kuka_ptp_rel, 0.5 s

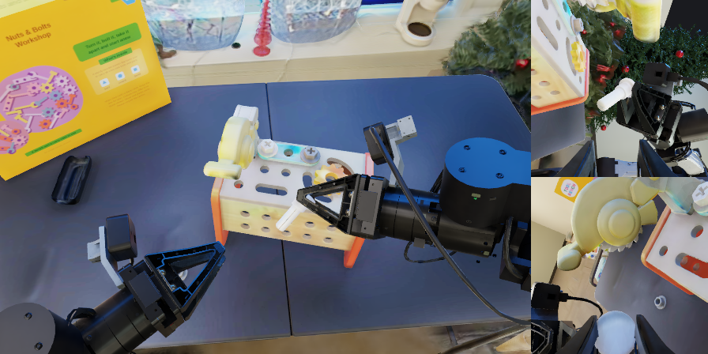R joints 58 80 51 12 -2 57, 234 -18 247, 48 83 -29, 34 -48 -81, 25. L joints -61 53 18 33 -4 -83, 176 109 235, 55 -84 -4, -8 -10 99, 28. Camera 15 71 631, 55 -8 -83, -12 -99 1

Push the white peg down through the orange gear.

R: PTP_REL {A1 -3.94, A2 0.08, A3 11.85, A4 -22.73, A5 -2.78, A6 -19.84}
R: GRIP(12.8)
L: PTP_REL {A1 0.24, A2 0.01, A3 -0.10, A4 0.14, A5 0.38, A6 0.11}
L: GRIP(28.8)
